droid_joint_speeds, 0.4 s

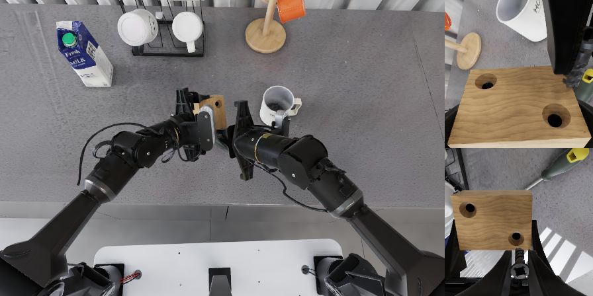R joints 38 84 -73 14 41 105, 300 -20 192, 48 54 -69, -79 -9 -61, 14. L joints -32 89 -69 -24 26 82, 359 26 160, 56 -54 -62, -78 -10 -62, 88. Camera 66 1 789, 33 -2 -94, -3 -100 1

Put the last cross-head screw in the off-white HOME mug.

[-0.24, 0.23, -0.35, -0.26, 0.35, -0.89, 0.90, 0.00, 0.00, 0.00, 0.00, 0.00, 0.01, 0.53]
